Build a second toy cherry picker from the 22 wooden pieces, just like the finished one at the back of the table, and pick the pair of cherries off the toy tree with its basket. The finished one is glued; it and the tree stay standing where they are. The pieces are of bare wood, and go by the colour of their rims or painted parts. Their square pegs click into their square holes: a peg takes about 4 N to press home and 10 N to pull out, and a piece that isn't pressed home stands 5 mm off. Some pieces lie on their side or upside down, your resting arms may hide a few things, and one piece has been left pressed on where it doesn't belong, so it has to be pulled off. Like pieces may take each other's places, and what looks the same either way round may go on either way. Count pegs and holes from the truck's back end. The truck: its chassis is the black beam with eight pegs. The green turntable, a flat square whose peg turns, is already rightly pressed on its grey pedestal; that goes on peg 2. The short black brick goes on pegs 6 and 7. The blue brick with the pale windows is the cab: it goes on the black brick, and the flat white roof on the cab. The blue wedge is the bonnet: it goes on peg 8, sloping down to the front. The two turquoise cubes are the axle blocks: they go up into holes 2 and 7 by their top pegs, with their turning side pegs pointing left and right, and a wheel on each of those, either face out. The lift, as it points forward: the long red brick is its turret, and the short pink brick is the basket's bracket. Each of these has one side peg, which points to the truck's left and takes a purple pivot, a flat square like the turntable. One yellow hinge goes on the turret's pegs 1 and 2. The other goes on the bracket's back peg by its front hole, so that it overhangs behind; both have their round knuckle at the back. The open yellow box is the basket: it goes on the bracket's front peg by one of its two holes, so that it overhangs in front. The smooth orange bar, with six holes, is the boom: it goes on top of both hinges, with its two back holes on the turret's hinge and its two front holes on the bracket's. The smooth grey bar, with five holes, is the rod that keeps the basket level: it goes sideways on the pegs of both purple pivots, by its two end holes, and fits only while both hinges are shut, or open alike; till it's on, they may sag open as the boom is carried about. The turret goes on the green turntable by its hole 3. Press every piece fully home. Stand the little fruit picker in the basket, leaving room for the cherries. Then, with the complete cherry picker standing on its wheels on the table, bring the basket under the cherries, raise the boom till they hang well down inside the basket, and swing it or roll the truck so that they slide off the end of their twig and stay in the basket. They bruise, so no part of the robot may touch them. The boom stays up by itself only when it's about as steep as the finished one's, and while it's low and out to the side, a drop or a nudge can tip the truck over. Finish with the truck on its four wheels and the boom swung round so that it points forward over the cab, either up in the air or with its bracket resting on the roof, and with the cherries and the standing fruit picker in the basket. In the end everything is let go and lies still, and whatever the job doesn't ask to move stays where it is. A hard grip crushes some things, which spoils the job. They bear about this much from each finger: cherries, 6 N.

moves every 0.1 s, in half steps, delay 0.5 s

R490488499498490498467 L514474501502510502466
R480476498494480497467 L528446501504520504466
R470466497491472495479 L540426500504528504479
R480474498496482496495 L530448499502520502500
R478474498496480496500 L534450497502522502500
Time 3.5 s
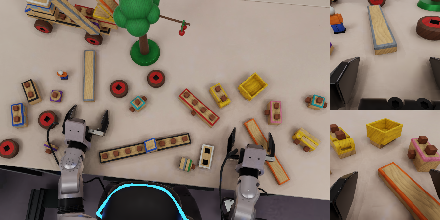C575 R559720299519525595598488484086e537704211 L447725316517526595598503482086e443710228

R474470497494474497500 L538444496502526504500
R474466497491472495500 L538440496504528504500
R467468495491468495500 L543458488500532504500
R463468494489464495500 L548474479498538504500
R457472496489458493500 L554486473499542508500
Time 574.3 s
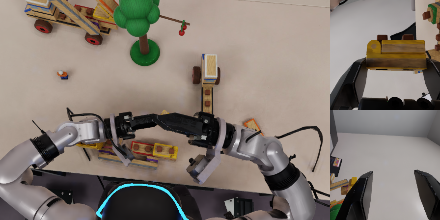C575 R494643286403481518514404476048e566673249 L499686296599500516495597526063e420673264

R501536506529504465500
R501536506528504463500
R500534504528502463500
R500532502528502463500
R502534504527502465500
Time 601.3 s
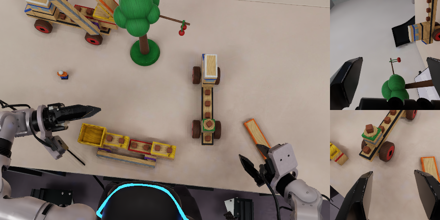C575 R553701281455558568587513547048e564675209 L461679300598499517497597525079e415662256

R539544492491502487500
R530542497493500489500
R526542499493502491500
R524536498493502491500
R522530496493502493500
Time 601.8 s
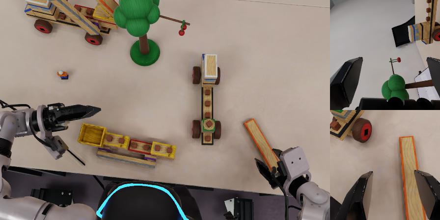C575 R564711280462565566589506545048e564675209 L461679300598499517497597525079e415662256

R519526494493502493500
R519524494493502493500
R518522496493502493500
R520522496495502492500
R518520494495502494500
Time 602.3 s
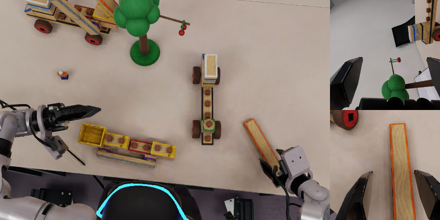C575 R567717281464567565589503545048e565677211 L461679300598499517497597525079e415662256

R516514494495502494500
R511510493496502496500
R509506493496502496500
R509504493496502496500
R509504493496502496500
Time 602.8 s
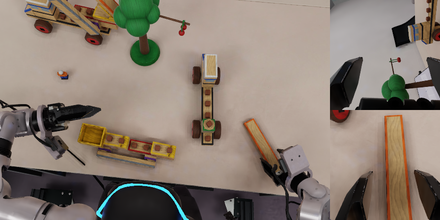C575 R569721282466569564589502545048e565678213 L461679300598499517497597525079e415662256

R509504493496502496500
R509504493
R507504493
R504502496
hold
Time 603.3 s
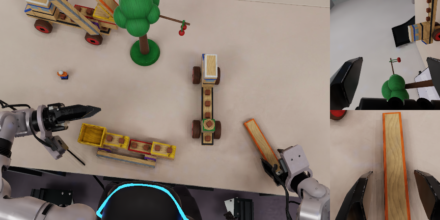C575 R569722282466569564589502545048e565679213 L461679300598499517497597525079e415662256

hold
hold
hold
R499506506
R495514515
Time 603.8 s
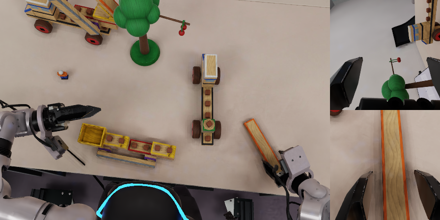C575 R570722281468571563590502544048e565678213 L461679300598499517497597525079e415662256

R492520517
R491522513
R493522511
R495518509
R493516509
R491514509
R493512509
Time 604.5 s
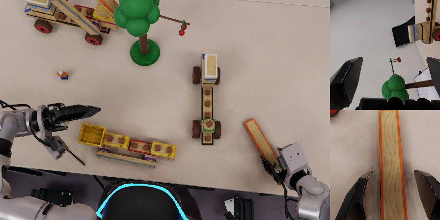C575 R570724284468571563590501545048e565680215 L461679300598499517497597525079e415662256

R495512507
R496510504
R496506504500498500460
R496504502500498500460
R496502502500498500464
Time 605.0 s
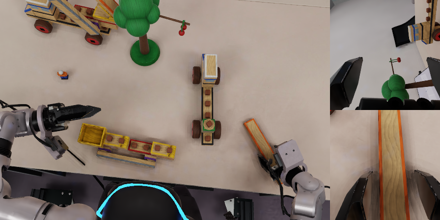C575 R569727286468571563590501545048e565681217 L461679300598499517497597525079e415662256

R496502502500500500469
R496502502500500500469
R496502500500500500469
hold
hold
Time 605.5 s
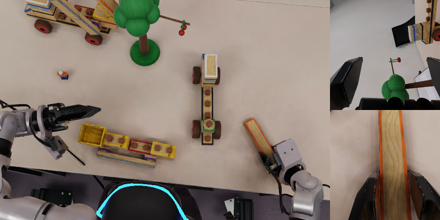C575 R569728286468571563589501545031e565682218 L461679300598499517497597525079e415662256

hold
hold
R486458499503498506490
R476412498505498508490
R456376504512496515490
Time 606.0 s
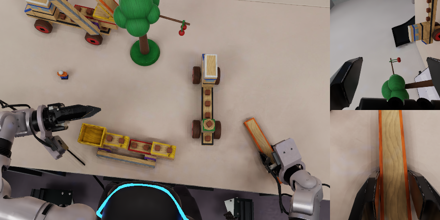C575 R568728286468571563589500545031e565681217 L461679300598499517497597525079e415662256

R439364514520492518490
R429368511522492522490
R428368507522492520490
R424396506518488518490
R422426504514486515490
R422448502511484513490
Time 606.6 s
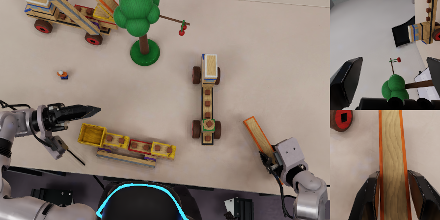C575 R563713286464568564589503546031e566677215 L461679300598499517497597525079e415662256

R418466500509482513490
R416482500507480513490
R411492499505478512490
R436498498503484510490
R435498496501484506490
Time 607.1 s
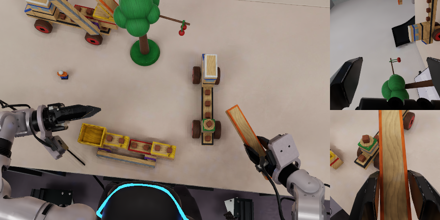C575 R547694287451555567583508554031e567675214 L461679300598499517497597525079e415662256

R430498499502480504490
R413498497502474502490
R437502496500482504490
R437502494500480498490
R429502497501478494490
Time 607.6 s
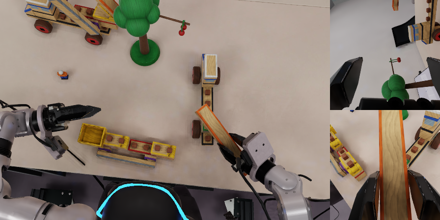C575 R531691287439549563575510565031e567677219 L461679300598499517497597525079e415662256

R419500496501474492490
R417508494497472492490
R417512492497472488490
R429514493497476488490
R431532489494476482490
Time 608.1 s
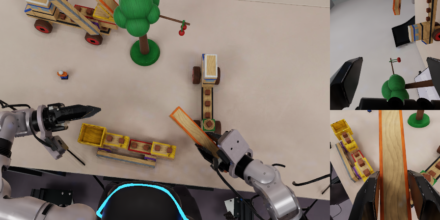C575 R516691287431549554564504577031e568676228 L461679300598499517497597525079e415662256

R431540491498474476490
R453532493498482482490
R463540496498484478490
R464538502502486478490
R460528504506484479490
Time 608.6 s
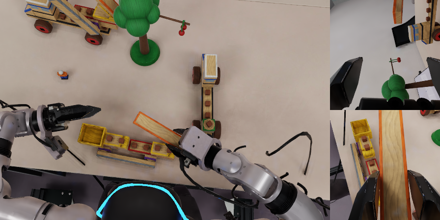C575 R499691286426554541546495589031e567673246 L461679300598499517497597525079e415662256

R477532506504490481490
R485530510505494487490
R485526510505496489490
R487520509505496493490
R489514509505496493490
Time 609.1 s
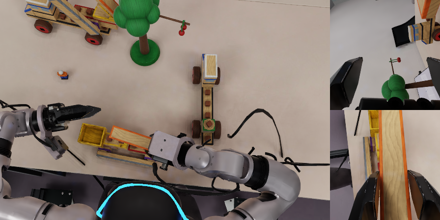C575 R487697284428564529528488595031e559674261 L461679300598499517497597525079e415662256

R491510509506498495490
R491510507504498496490
R489510507504498496490
R489508511506498495490
R491504511506498497490e495490509
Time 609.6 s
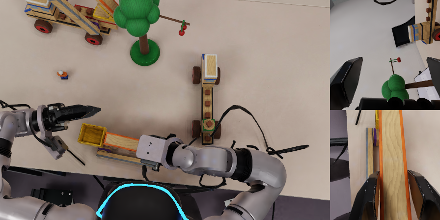C575 R484704284432568527522484596031e554677266 L461679300598499517497597525079e415662256

R497498510
R497494506
R495494507
R495492507
R497492506
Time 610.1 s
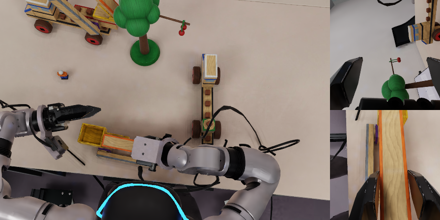C575 R482707284434571526519482597031e552678267 L461679300598499517497597525079e415662256

R496494504
R498496504
R498496504
hold
hold
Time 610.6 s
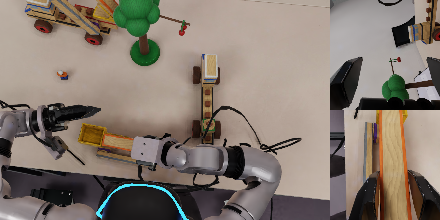C575 R482707284434571526519482596031e552677267 L461679300598499517497597525079e415662256

hold
hold
R502506500
R504512500
R506516501500502502490
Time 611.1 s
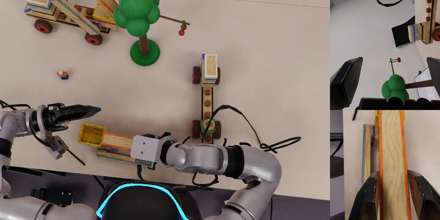C575 R482706285434570527519481596031e552676267 L461679300598499517497597525079e415662256

R504514498
R502514498
R501516494
R501516494
R501512494
R502510496
R499510494
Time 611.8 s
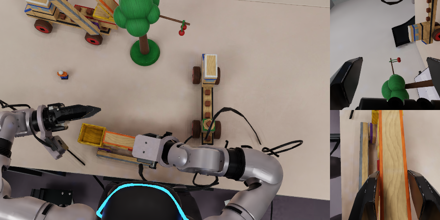C575 R483708286434569528520481596031e553677266 L461679300598499517497597525079e415662256

R497510494
R498510496
R498510496
R498508498
R496504498
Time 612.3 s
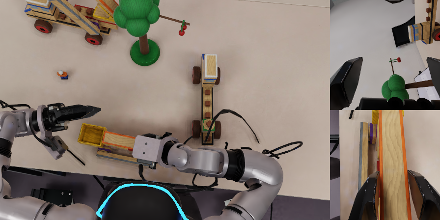C575 R482709286433568528520480596031e553678266 L461679300598499517497597525079e415662256

R494504499
R496504498
R498504498
R502504500
R502504502
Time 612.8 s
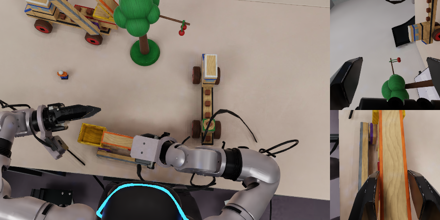C575 R481710286433569528520480596031e551679266 L461679300598499517497597525079e415662256

R505504506
R507504509
R505502508
R505502506
R504504504490500501490
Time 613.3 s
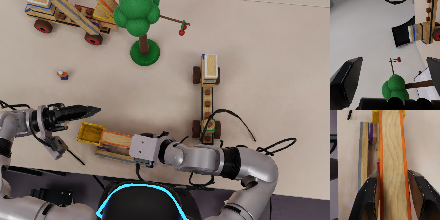C575 R481710286433569528520481596031e551679267 L461679300598499517497597525079e415662256

R504506504478500502490
R503508506470500505490
R501508508466502505490
R500508502478502504490
R500506498490502501490
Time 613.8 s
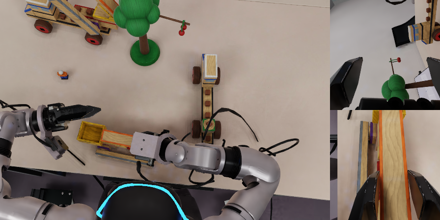C575 R481710287433569525519483597031e551678267 L461679300598499517497597525079e415662256

R501508494
R502508496
R504506496
R504508496
R504508496
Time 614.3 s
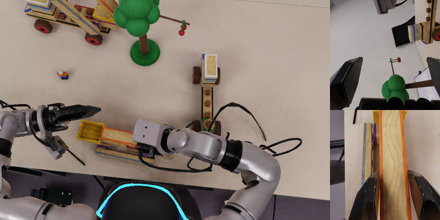C575 R481710288430570514520500598031e551677267 L461679300598499517497597525079e415662256

R504506496
R504506496
R504506496
R504502496
R503498492
R505494491
R505490491
R505486489510500497490
R505484489522498496490
R507480487529498493490
R507482487531498493490
R505488487520498496490
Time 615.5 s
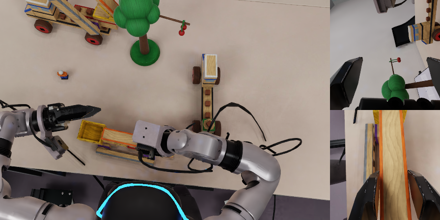C575 R481710288431571515521500598031e551677267 L461679300598499517497597525079e415662256

R503494492508498499490
R502500496
hold
R500500496
R499500494
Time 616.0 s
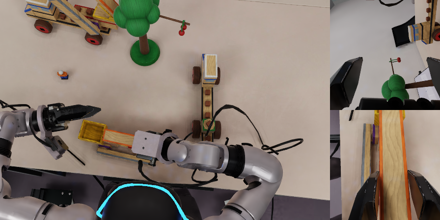C575 R483707286434570528520480596031e552676267 L461679300598499517497597525079e415662256

R500500496
hold
hold
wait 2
R500506502
R500512504500502500490
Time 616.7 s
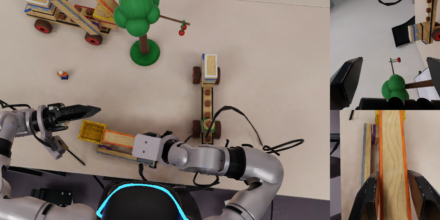C575 R483707286434569528520480596031e553676266 L461679300598499517497597525079e415662256

R501514506500504500490
R503516508
R501516506
R503512506
R502508504
R500506504
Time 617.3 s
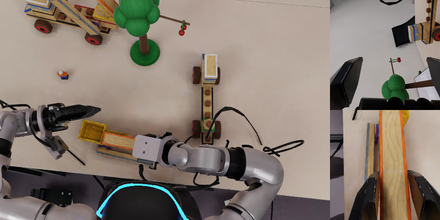C575 R483708285433570526520482596031e553677266 L461679300598499517497597525079e415662256

R498506504
R496506504
R496506504
R496506504
R498506504
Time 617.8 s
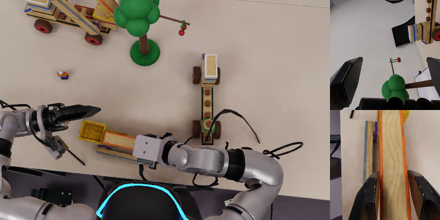C575 R482709285433569527521482596031e553678265 L461679300598499517497597525079e415662256

R499504506
R497504506
R497504506
R498504504
R503504506
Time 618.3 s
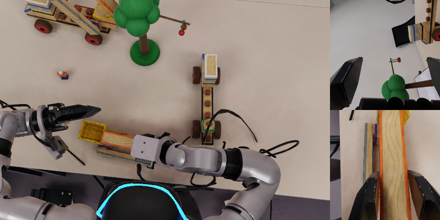C575 R481710286433569528521482596031e552679266 L461679300598499517497597525079e415662256

R505504508
R505504512
R508504517
R508504515
R507504511
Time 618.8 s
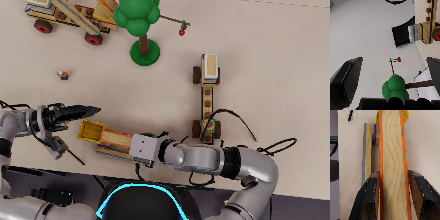C575 R480710286433569528521482596031e551679267 L461679300598499517497597525079e415662256

R505508508490502499490
R507510507478502502490
R505510510470502503490
R503514508466502503490
R502516502476500500490
